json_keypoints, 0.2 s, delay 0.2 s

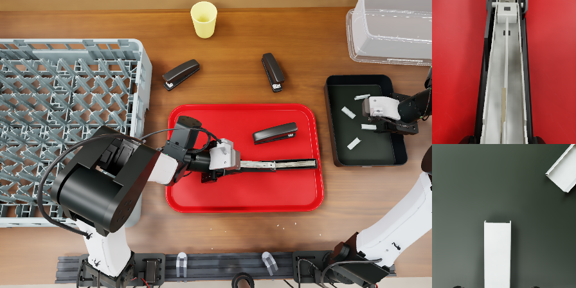R 355 -422 27, 1 24 -97, 99 -11 -1, 33. L 249 -28 16, -3 -88 -47, -100 3 1, 29. Camera 64 30 785, 31 0 -95, -2 -100 0
{"right": {"points": [353.8, -450.3, 143.2, 329.1, -418.9, 27.0, 381.5, -424.7, 26.3]}, "left": {"points": [252.0, 77.6, 72.9, 224.4, -27.5, 16.5, 273.2, -28.8, 16.1]}}

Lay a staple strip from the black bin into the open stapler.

{"right": {"points": [354.8, -442.3, 139.6, 328.9, -410.1, 24.0, 380.8, -415.7, 22.6]}, "left": {"points": [248.4, 78.7, 70.9, 233.4, -26.5, 14.3, 253.4, -27.3, 14.1]}}
